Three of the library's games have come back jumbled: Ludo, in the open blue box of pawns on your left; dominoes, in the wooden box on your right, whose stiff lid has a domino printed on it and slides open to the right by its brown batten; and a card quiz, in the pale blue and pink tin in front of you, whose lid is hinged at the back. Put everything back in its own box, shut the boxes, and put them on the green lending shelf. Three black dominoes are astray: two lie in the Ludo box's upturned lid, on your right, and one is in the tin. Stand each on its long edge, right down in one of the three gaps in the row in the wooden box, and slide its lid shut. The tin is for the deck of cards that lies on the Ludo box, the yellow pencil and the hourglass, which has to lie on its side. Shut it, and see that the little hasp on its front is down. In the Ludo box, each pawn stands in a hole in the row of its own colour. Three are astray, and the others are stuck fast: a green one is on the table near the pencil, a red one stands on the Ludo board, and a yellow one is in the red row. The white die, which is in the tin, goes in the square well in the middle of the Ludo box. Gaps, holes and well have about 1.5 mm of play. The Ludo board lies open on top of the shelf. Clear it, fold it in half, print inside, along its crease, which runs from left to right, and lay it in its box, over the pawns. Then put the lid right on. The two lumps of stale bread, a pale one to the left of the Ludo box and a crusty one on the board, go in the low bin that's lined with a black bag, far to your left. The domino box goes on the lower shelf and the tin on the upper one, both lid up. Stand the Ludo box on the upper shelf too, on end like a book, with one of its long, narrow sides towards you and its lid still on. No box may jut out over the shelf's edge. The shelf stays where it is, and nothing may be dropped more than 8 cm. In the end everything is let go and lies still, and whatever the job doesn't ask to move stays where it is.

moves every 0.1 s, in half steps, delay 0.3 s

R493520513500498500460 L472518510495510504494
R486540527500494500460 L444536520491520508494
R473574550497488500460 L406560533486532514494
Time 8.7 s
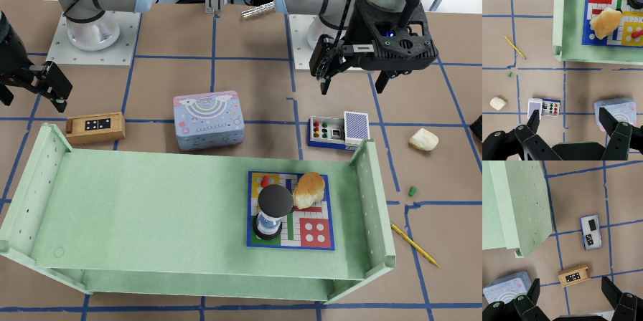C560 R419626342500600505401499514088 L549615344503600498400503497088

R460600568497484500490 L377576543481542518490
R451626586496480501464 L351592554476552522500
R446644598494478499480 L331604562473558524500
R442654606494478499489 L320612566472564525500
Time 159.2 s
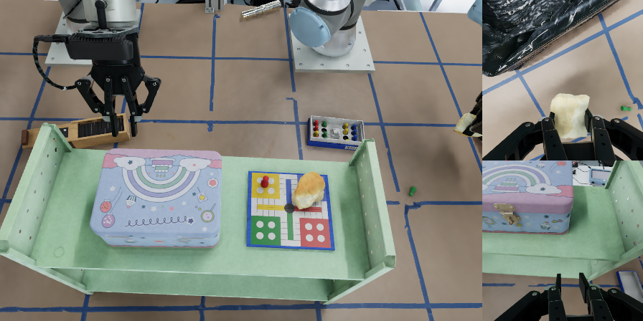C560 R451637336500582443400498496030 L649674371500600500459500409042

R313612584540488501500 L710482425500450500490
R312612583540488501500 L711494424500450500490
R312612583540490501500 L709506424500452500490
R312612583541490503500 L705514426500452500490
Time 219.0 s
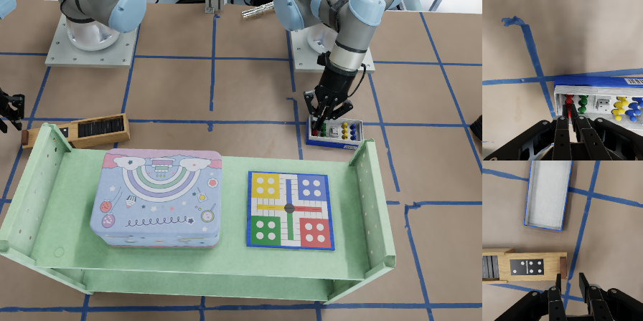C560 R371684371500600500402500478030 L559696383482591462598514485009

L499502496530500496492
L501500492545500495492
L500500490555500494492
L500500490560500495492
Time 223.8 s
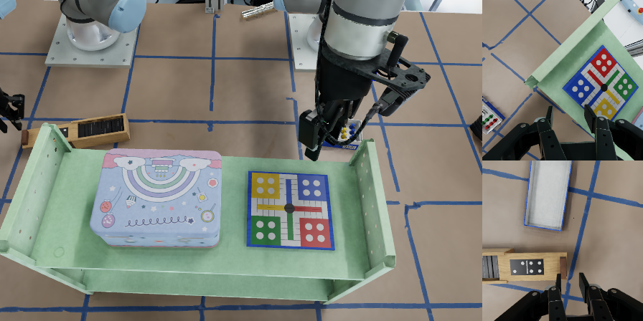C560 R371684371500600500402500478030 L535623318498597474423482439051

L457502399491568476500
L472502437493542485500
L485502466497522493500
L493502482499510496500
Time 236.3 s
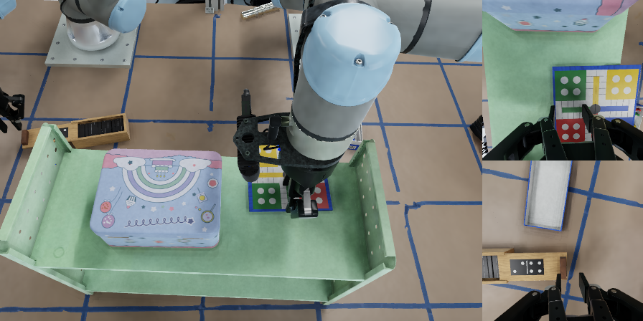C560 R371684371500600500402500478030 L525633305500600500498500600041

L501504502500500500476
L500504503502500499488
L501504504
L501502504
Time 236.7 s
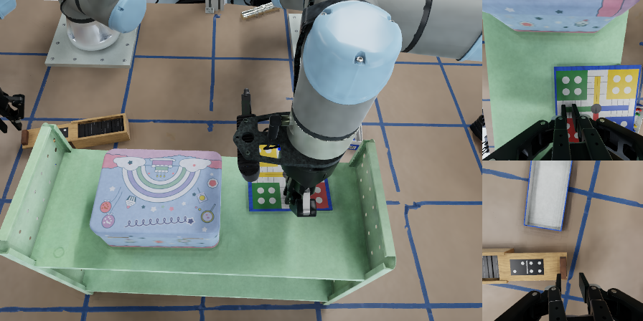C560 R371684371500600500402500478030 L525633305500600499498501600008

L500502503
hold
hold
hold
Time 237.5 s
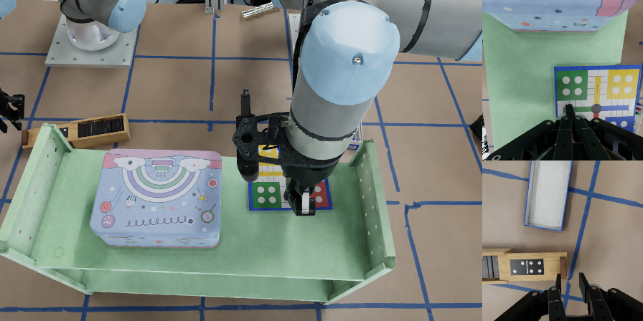C560 R371684371500600500402500478030 L525633305501600500498500600001

L493448606443420551520
L492456630434404561505
L492464640426396568500
L493470647423390573500
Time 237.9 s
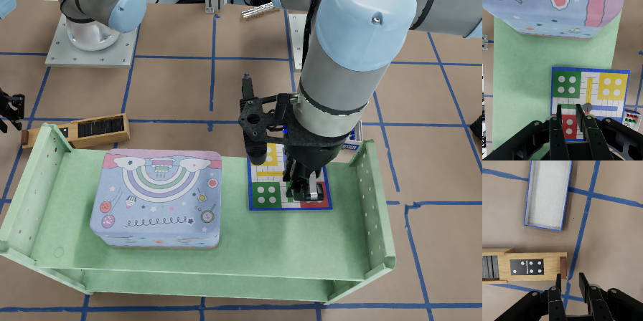C560 R371684371500600500402500478030 L524629309494600493487506599028

L494490636421388574500
L496510622420388575500
L499546594420388575500
L503574570420388575500
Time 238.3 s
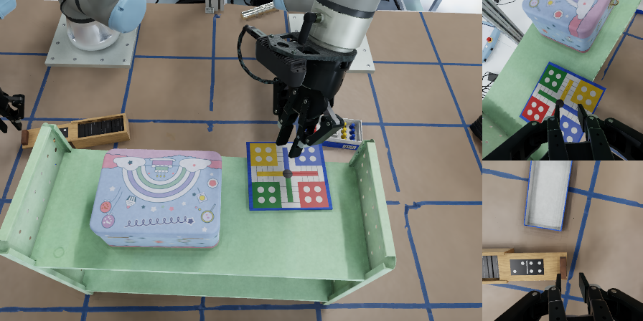C560 R371684371500600500402500478030 L523624324480589458443524579031

L505590547424394572500
L506602533427400569500
L507586515440418556500
L507568502452438546500
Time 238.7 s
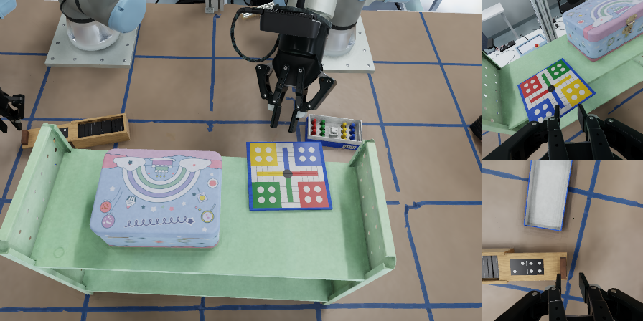C560 R371684371500600500402500478030 L522628334484565426411523539031

L508544488467458532500
L507524477479476519500
L506508467490488510500
L503496459495494504500
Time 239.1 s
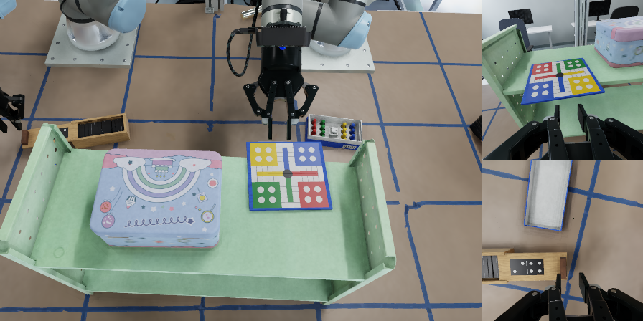C560 R371684371500600500402500478030 L523638335500543410400507503031

L502480468
L504466476501500502500
L502446480506500501500
L503426482510500502500
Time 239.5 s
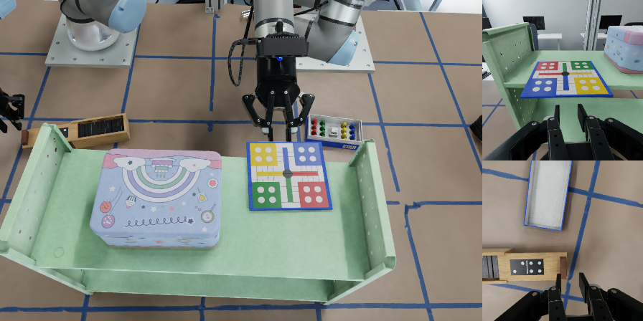C560 R371684371500600500402500478030 L523640332505538408400501495031

L502416470514500501500
L503412459517500502500
L505420442520500502500
L506428431523500502500
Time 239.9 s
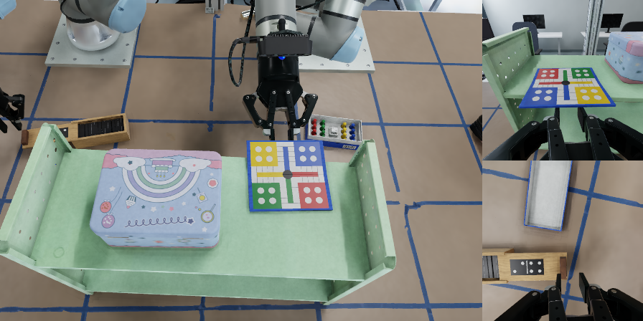C560 R371684371500600500402500478030 L524635329505541409400501495031

L507446420532500502500
L506460413541500503500
L506480413548500502500
L506496415552500504500
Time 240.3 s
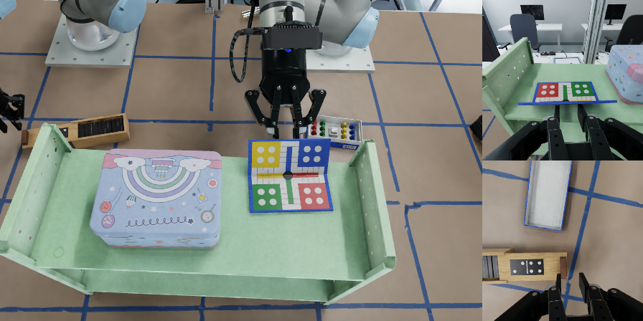C560 R371684371500600500402500478030 L524627323504548413400500495031

L507502438541500503500
L506504459530498502500
L504502479517498502500
L502500490508500501500
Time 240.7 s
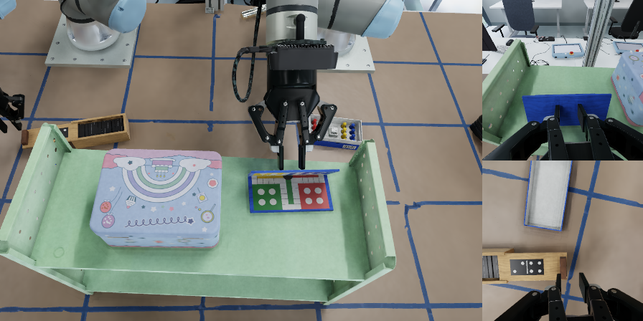C560 R371684371500600500402500478030 L524624312504564423400500496031

L502498496
L502498496
hold
hold
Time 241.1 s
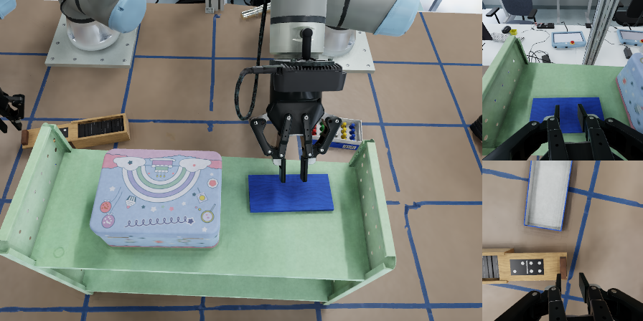C560 R371684371500600500402500478030 L525625308504571430400500495031

hold
hold
hold
L498500501505514493540
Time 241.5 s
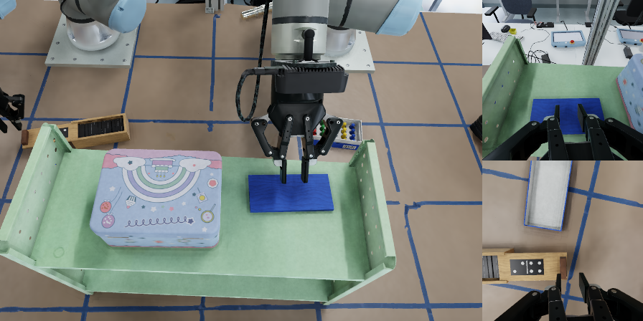C560 R371684371500600500402500478030 L525624308503571430400500496031

L499502498513530487540
L497504497524556478540
L499500496533576471540
L498498494542596463540
L499498496547610459526
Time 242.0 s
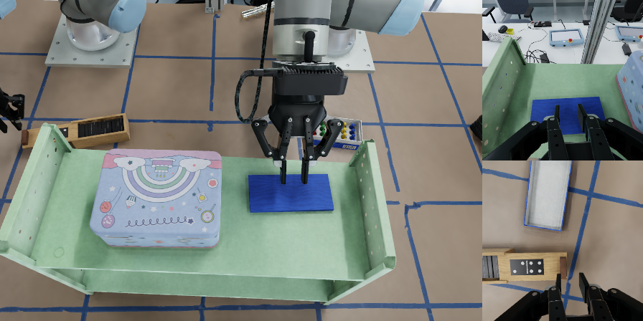C560 R371684371500600500402500478030 L525625308501573432400503501035

L499500496552618456511
L499502496553622454510
L499502496553624454505
L502502496555626453500
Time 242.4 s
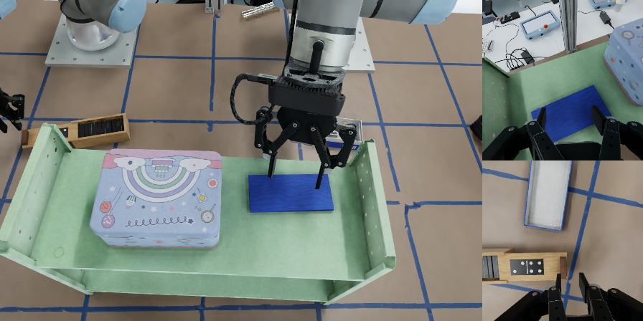C560 R371684371500600500402500478030 L524625307490584446409514538073

L502502496553620457500
L503502497551614458500
L502502499544596465500
L502500499537582470500
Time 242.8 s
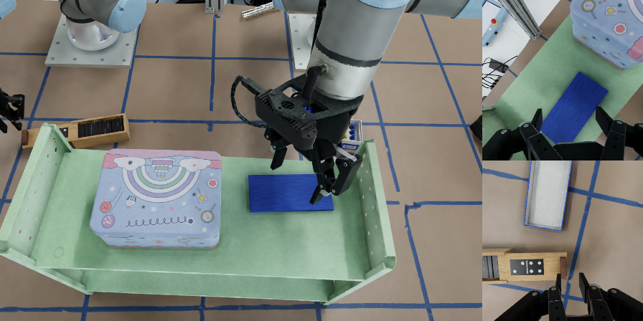C560 R371684371500600500402500478030 L524625306487595473443516581080

L501500502525556480500
L501500502516536487500
L500500503509520492500
L498500501505510496500
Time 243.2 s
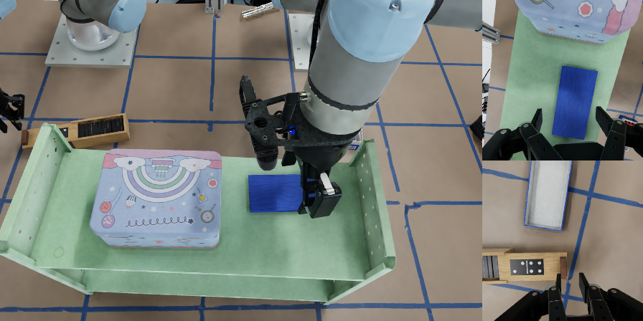C560 R371684371500600500402500478030 L525626305496600495483504598081

hold
hold
hold
hold
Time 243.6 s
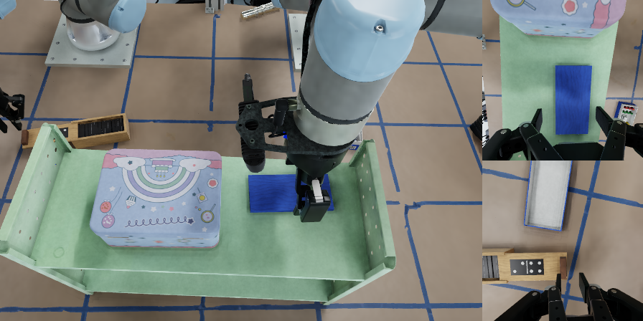C560 R371684371500600500402500478030 L525626305500600500495500600081

hold
hold
hold
L500522510
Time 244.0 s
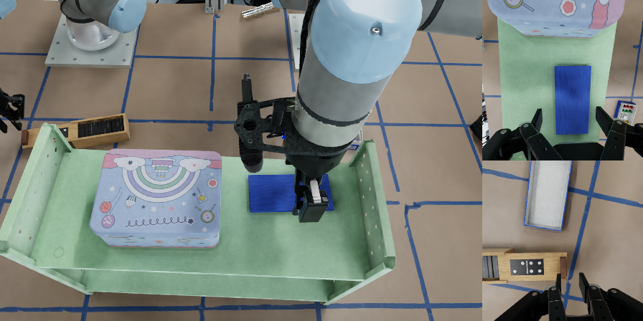C560 R371684371500600500402500478030 L525626305500600501496499600081

L499544518500502500500
L501556520
L501558517
L502548512
L501536507
L501520504
L500510503
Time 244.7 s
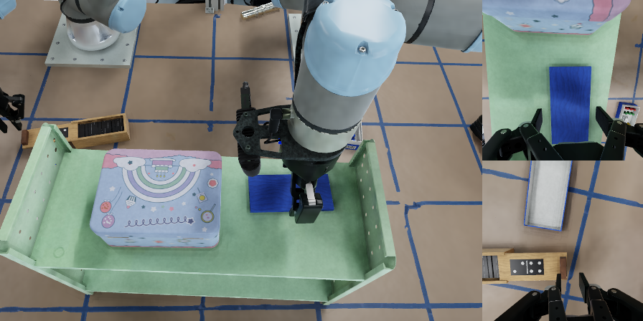C560 R371684371500600500402500478030 L525632307500600501496499600081

L501504502500500500460
L501500502500500500460
L501498502500500500460
hold
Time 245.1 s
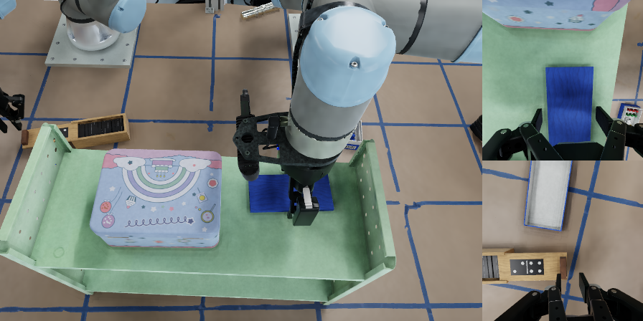C560 R371684371500600500402500478030 L525636308500600501496499600081

L500498500500500500460
L500496500500500500460
L500496500500500500460
L500496500500500500460
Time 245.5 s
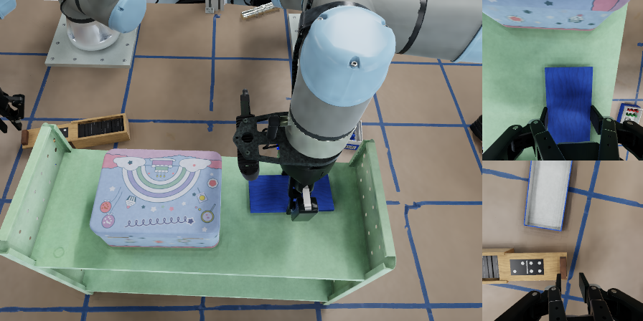C560 R371684371500600500402500478030 L525636308500600501496499600064

L502496499
L500496497
L500496497
hold
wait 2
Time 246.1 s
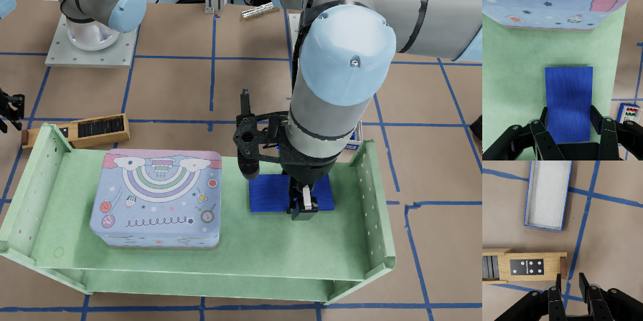C560 R371684371500600500402500478030 L525635308500600501497499600064

hold
hold
hold
hold
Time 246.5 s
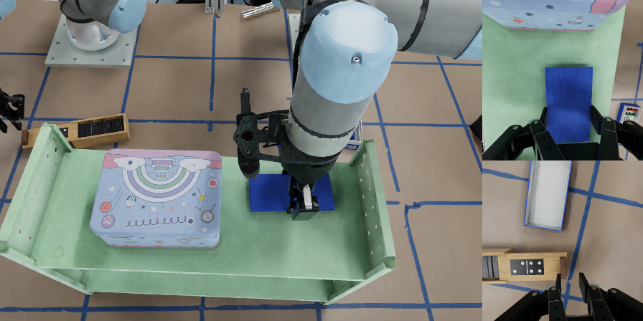C560 R371684371500600500402500478030 L525635307500600501497499600064

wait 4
L501476507
L500450513
L499450565500502500490
L499454614499504498490
L498466663
L499482699499506498490
L509498714498508501490
L518512722498508501490
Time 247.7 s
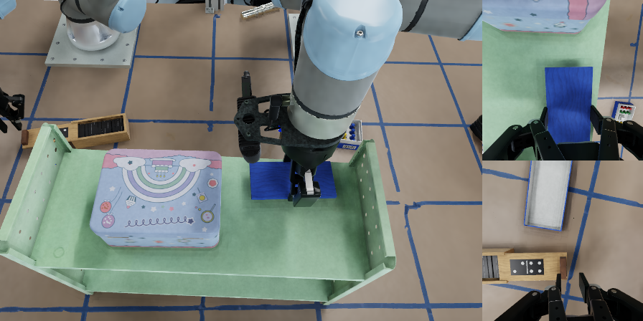C560 R371684371500600500402500478030 L525630314501600501497499600064

L546544707498510501490
L571572690500510500490
L600604656500508500490
L622626628500508500490
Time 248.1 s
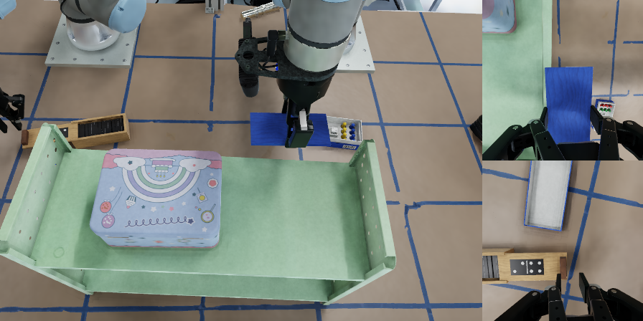C560 R371684371500600500402500478030 L526630338501600501500499600064

L635642607500508500490
L642650593499508498490
L646654585499508498490
L648656581499508498490
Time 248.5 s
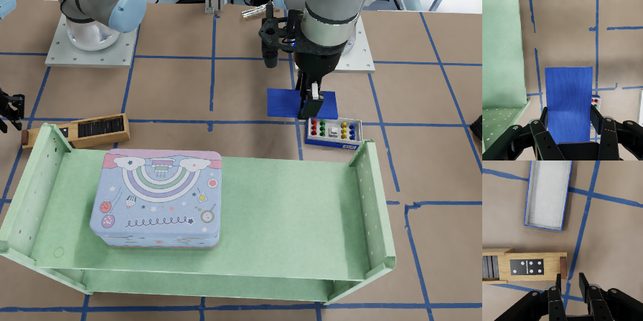C560 R371684371500600500402500478030 L537641358501600501504499600064

L649656580500508500490
L649656580500508500490
L644650576498508501490
L637644574498506501490
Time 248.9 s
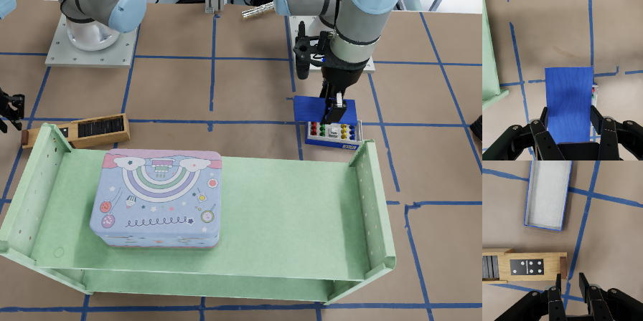C560 R371684371500600500402500478030 L554660368501600501507499600064

L609626558
L583610546
L552578530
L529550517
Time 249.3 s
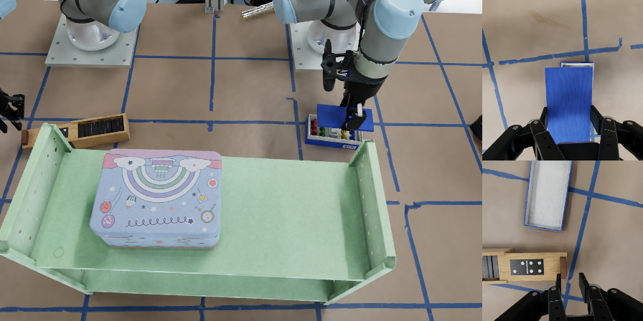C560 R371684371500600500402500478030 L572678377501600501510499599064

L515528509
L507512505
L503504503
hold
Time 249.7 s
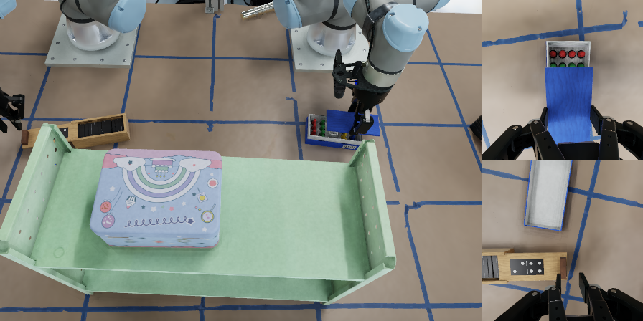C560 R371684371500600500402500478030 L580689381501600501511499599064

L499496498
L497494497
L497494497
L497494497
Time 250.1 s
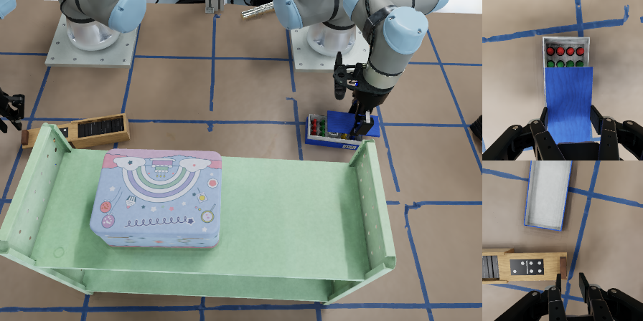C560 R371684371500600500402500478030 L581690382501600501511499599064

L497496497
hold
hold
hold
hold
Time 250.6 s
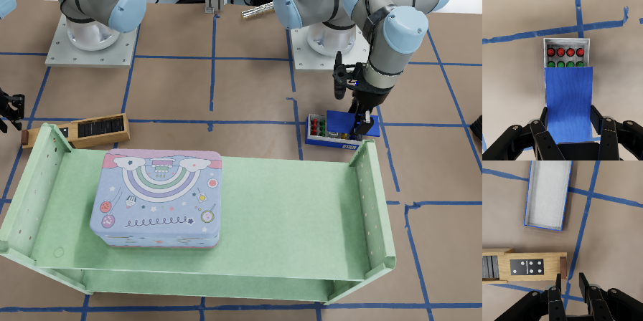C560 R371684371500600500402500478030 L581690382501600501511499599064

hold
L486506501
L470510501500502500490
L456514502
L444518504500502503490
L447518504
L454520504
L467520504
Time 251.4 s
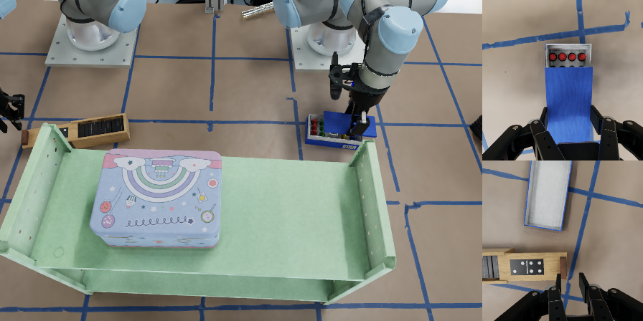C560 R371684371500600500402500478030 L578690381501600500511500599064

L480518504
L487514503
L494510502
L497506503
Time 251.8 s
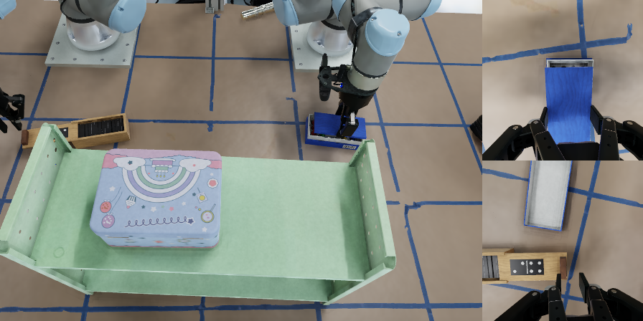C560 R371684371500600500402500478030 L572692382500600500512500599064

L497504503
L500504503501500502514
L500504503501500502507
L500502503501500502507
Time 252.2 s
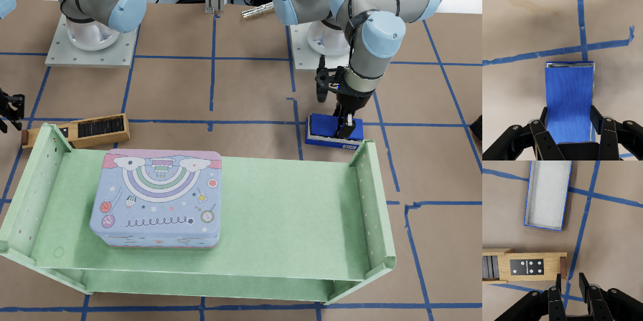C560 R371684371500600500402500478030 L571693382500600500512500599064

L501502502501500502507
L500500500500500500507
hold
hold
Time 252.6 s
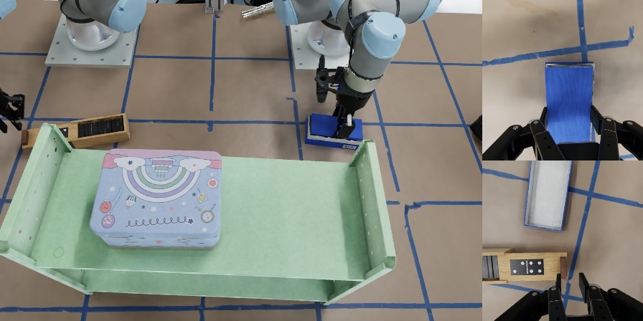C560 R371684371500600500402500478030 L571694382499600500512500599069

hold
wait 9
L498472501501500502512
L496442501501500502512
L443444503500496513512
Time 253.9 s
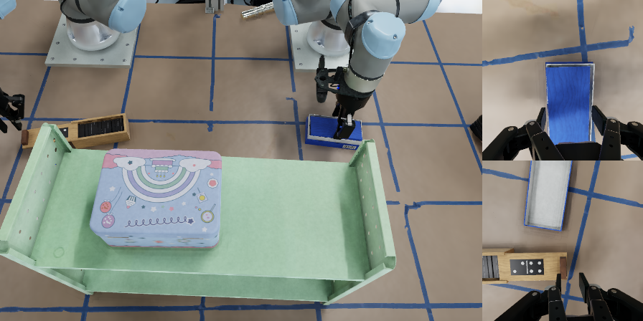C560 R371684371500600500402500478030 L571694382499600500512500599071

L392456503499494524512
L339474504499490534505
L302490506498488542500
L280498508498486548500
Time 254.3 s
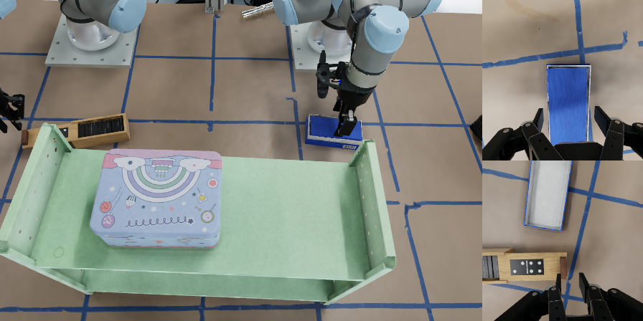C560 R371684371500600500402500478030 L569689382497600500511500599080

L269502510499484550500
L263506512499484552500
L258506513499484552500
L258508513499484552500
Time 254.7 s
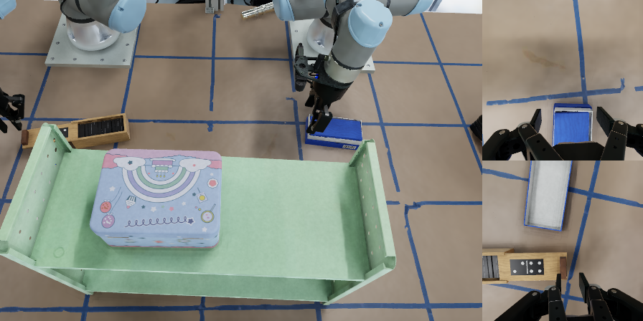C560 R371684371500600500402500478030 L547687382481598499506503600083

L258506513499484552500
L260506515500486551500
L258506516500486551500
L258506516500486551500
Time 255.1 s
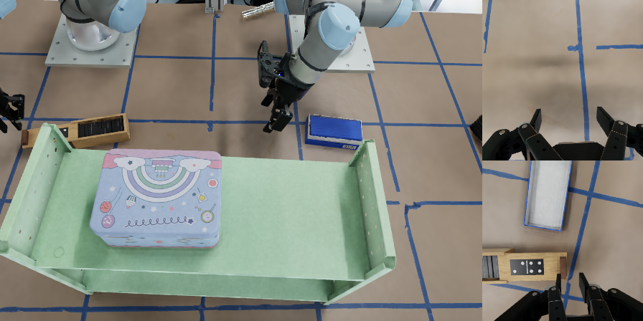C560 R371684371500600500402500478030 L519688383461592495499505600083

L258506516499486552500
L260506515499486552500
L261506516499486552500
L276506516499486550500
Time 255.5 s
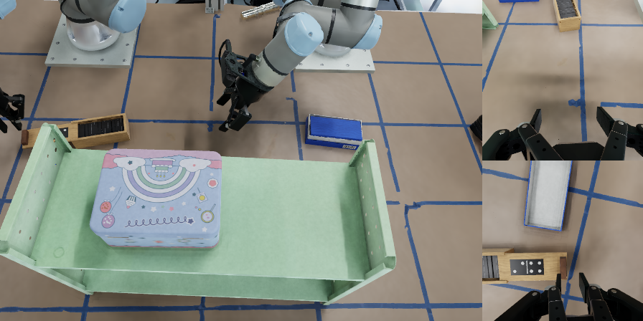C560 R371684371500600500402500478030 L490689384443582491491504600083

L289506516499488547500
L316506515500488541500
L338506513501490536500
L385506511500494526500
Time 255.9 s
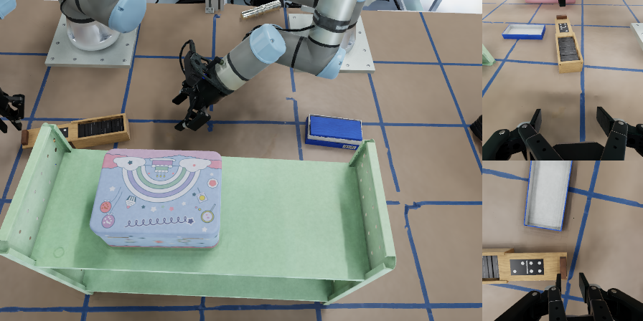C560 R371684371500600500402500478030 L461689385427567486484503599083

L427506508501496517500
L460506504500498510500
L480504504
L491504502
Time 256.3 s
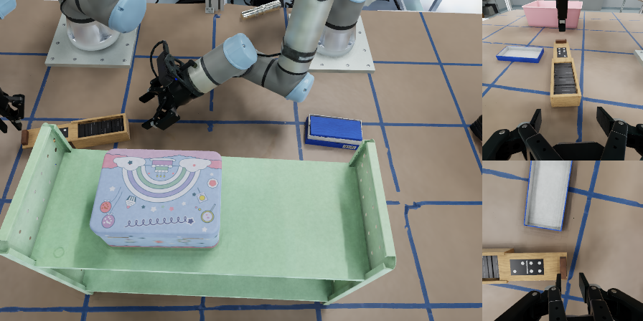C560 R371684371500600500402500478030 L441690386419556483480500598083

L496502501
hold
hold
hold
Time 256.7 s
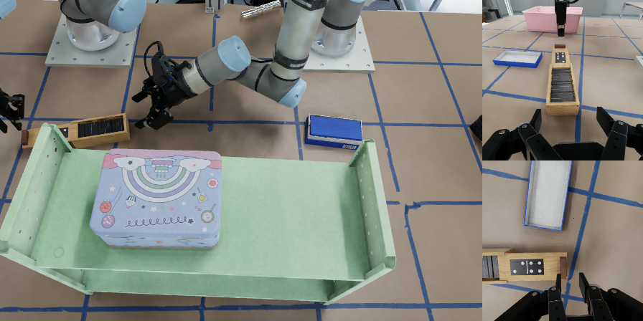C560 R371684371500600500402500478030 L438690387417553482479500598083

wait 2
R505522491500498500500 L483514488499498498500
R511546481500496500500 L466528476499494498500
R511562481 L446540472
R509572485 L432548470
R505558491 L427550474
R503540495 L428548478
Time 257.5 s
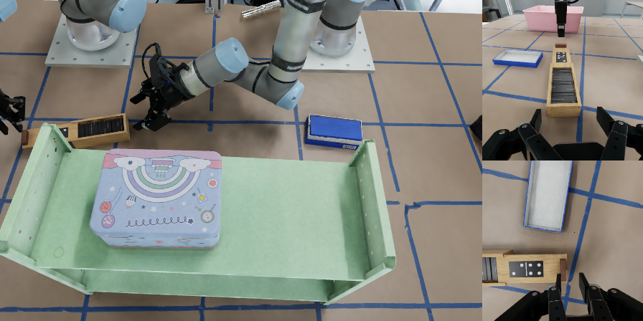C560 R371686370500600500402500478030 L436691385417553482478500598083

R503524497 L446536484
R503512500 L464524491
R503506500 L479514496500500500460
R501504502 L489508499500500500460
